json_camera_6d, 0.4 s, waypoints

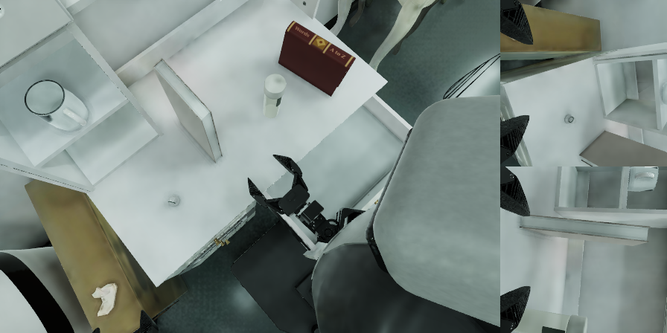R 25 -5 788, -66 -70 27, 74 -67 8, 92. L -274 319 595, -28 -57 77, 93 -35 8, 92. Camera 865, 0 -26 -97
{"right": {"position": [0.025, -0.005, 0.788], "rotation": [-0.126, -0.256, -0.958, 0.741, -0.667, 0.081], "gripper": 0.092}, "left": {"position": [-0.274, 0.319, 0.595], "rotation": [-0.221, -0.745, -0.629, 0.935, -0.346, 0.081], "gripper": 0.092}}

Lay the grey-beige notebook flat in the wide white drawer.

{"right": {"position": [-0.059, -0.032, 0.734], "rotation": [-0.008, -0.328, -0.945, 0.748, -0.629, 0.212], "gripper": 0.092}, "left": {"position": [-0.274, 0.319, 0.595], "rotation": [-0.221, -0.745, -0.629, 0.935, -0.346, 0.081], "gripper": 0.092}}
